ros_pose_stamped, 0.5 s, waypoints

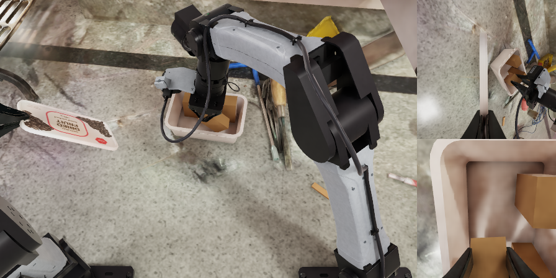R 346 23 77, 2 14 -99, 99 -14 0, 26. L 225 321 237, 50 -44 -75, 57 -48 67, 5. Camera -120 -10 730, 52 3 -85, 1 -100 -3
right_pose: {position: {x: 0.3465, y: 0.0225, z: 0.0767}, orientation: {x: -0.755, y: -0.653, z: -0.054, w: 0.044}}
right_gripper: {position: 0.0257}
left_pose: {position: {x: 0.2247, y: 0.3213, z: 0.2367}, orientation: {x: 0.847, y: 0.394, z: 0.142, w: 0.327}}
left_gripper: {position: 0.0048}

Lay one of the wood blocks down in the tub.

right_pose: {position: {x: 0.3409, y: 0.0169, z: 0.0719}, orientation: {x: -0.761, y: -0.639, z: 0.086, w: -0.068}}
right_gripper: {position: 0.0154}
left_pose: {position: {x: 0.2244, y: 0.3210, z: 0.2365}, orientation: {x: 0.847, y: 0.394, z: 0.142, w: 0.327}}
left_gripper: {position: 0.0000}
